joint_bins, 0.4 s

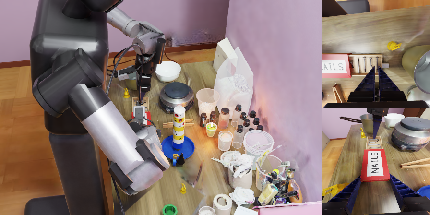R joints -42 -40 91 -104 -15 13 -71, 181 85 15, 6 82 -57, 100 -8 0, 76. L joints -17 61 -39 -118 56 86 -136, 197 267 29, -21 1 -98, 6 100 0, 11. Camera 104 -983 1110, 11 73 -67, 99 -14 0

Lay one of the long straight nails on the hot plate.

128 128 128 128 128 128 128 86 129 126 126 133 125 125 130 22
